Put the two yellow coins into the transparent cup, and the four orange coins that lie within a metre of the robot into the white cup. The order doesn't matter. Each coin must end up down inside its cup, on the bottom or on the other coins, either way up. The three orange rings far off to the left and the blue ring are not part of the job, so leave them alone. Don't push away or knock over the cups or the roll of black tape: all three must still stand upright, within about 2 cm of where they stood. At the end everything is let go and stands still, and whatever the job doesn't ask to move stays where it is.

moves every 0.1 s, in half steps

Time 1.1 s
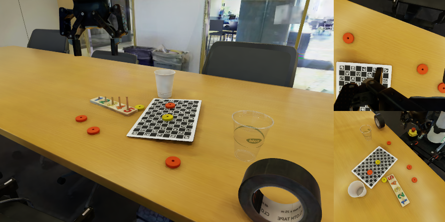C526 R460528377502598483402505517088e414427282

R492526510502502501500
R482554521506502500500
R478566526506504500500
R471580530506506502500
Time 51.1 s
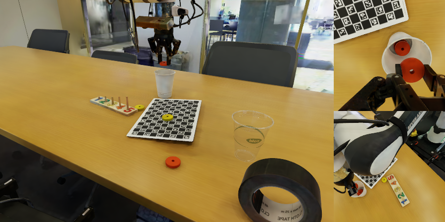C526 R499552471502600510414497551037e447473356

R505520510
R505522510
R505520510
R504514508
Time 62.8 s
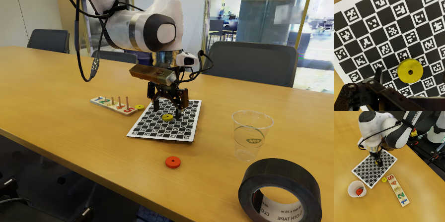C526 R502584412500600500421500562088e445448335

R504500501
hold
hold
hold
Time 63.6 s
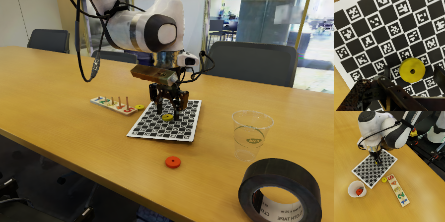C526 R502584412500600501421500561062e445448335

R497500501497500501460
R498500499497500501460
R498498499499500502460
R501498498500502500461
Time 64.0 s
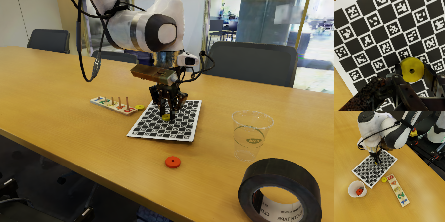C526 R502584413500600500421500561037e445448335

R501480498500502500463
R501462498500502500463
R501434498500502500463
R499412496
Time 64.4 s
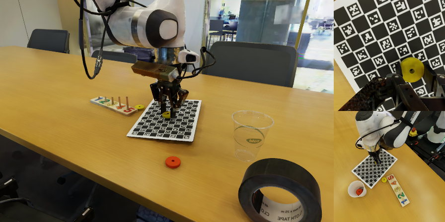C526 R502581414499600500421500561037e445447335

R496424492
R495444490
R494470487
R494488487
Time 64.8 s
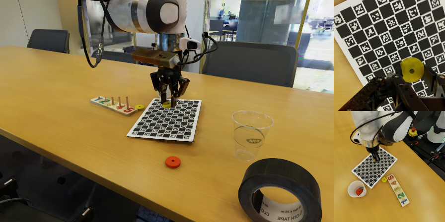C526 R503573414499600500421499561037e443445332

R494494485
R494496485
R496494488
R497492490
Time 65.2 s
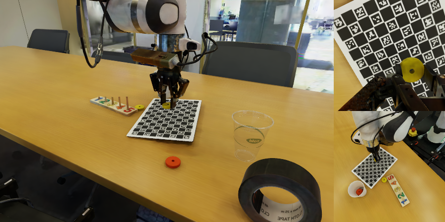C526 R502573413499600500421499561037e443444331

R498492493
R499494496
hold
hold
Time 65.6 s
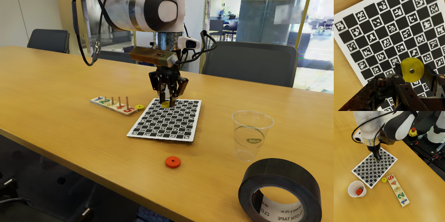C526 R501572412499600500421499562037e442443330

R503502503
R503504503
R502504505
R503504503
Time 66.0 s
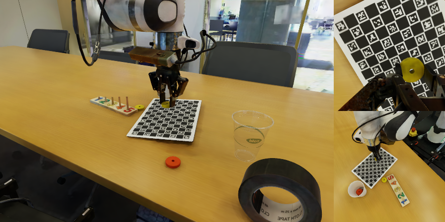C526 R502572412500600500421500562037e442443330

R503504503
R503504503
R501504503
R501504503
R501504503
R501504503
R501504503
hold
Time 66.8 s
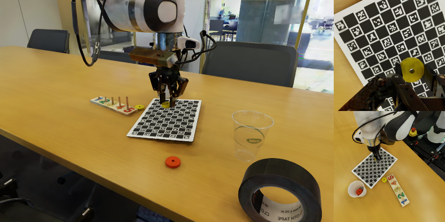C526 R502572412500600500421500562037e442443330

hold
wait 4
R522486484
R541474466
R550468454
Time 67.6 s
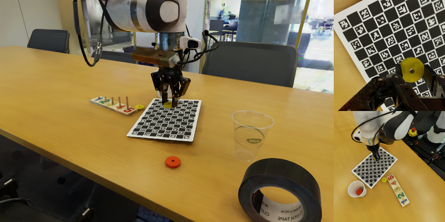C526 R505572411501600500422500563037e443443330

R559460440
R558452431
R555448428499494504490
R553444427499494504490
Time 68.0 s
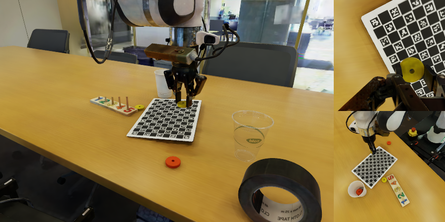C526 R514568404502600500423501564037e444442327

R553444427499494504490
R550446428499494504490
R550446428498494506490
R550446428498494506490
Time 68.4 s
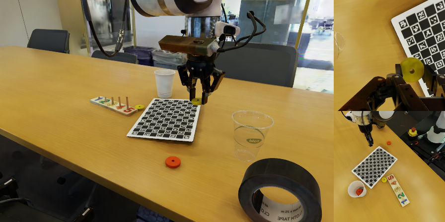C526 R525561394502600500423502564037e445440322

R549448430500494506490
R551450431501494504490
R551452431501494504490
R548454434501494504490
